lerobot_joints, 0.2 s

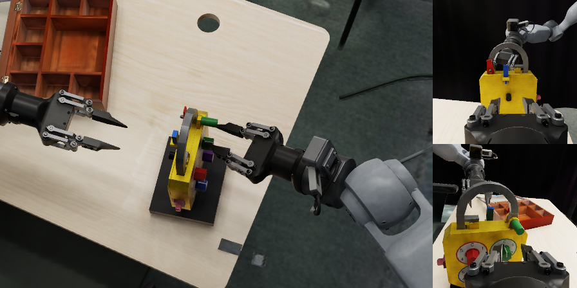R joints -17 62 -37 92 33 -16 -33, 450 189 154, 13 91 -39, 99 -9 13, 33. L joints 48 -16 10 -67 -71 -29 84, 383 330 166, 17 -97 -20, -98 -18 2, 39. Camera 108 33 1015, 35 15 -92, 40 -92 0
{"right_j1.pos": -16.8, "right_j2.pos": 62.4, "right_j3.pos": -36.9, "right_j4.pos": 91.9, "right_j5.pos": 32.6, "right_j6.pos": -16.2, "right_j7.pos": -33.3, "right_grip.pos": 37, "left_j1.pos": 48.0, "left_j2.pos": -16.2, "left_j3.pos": 9.6, "left_j4.pos": -67.3, "left_j5.pos": -70.5, "left_j6.pos": -29.4, "left_j7.pos": 84.2, "left_grip.pos": 44}

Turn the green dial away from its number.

{"right_j1.pos": -16.7, "right_j2.pos": 62.3, "right_j3.pos": -36.8, "right_j4.pos": 91.8, "right_j5.pos": 32.6, "right_j6.pos": -16.1, "right_j7.pos": -33.3, "right_grip.pos": 37, "left_j1.pos": 48.0, "left_j2.pos": -16.2, "left_j3.pos": 9.6, "left_j4.pos": -67.3, "left_j5.pos": -70.5, "left_j6.pos": -29.4, "left_j7.pos": 84.2, "left_grip.pos": 46}
